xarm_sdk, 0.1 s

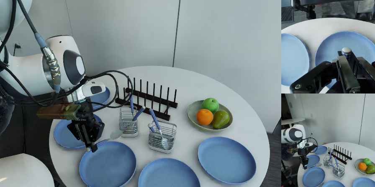R 339 70 170, -24 -31 -92, -4 95 -31, 15. Camera 10 -251 710, 73 33 -60, 41 -91 0
arm.set_servo_cartesian([339.3, 69.6, 170.4, -161.2, -13.7, 178.0])
arm.set_gripper_position(143)

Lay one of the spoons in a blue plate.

arm.set_servo_cartesian([303.5, 69.2, 138.8, -163.5, -8.9, 176.3])
arm.set_gripper_position(2)
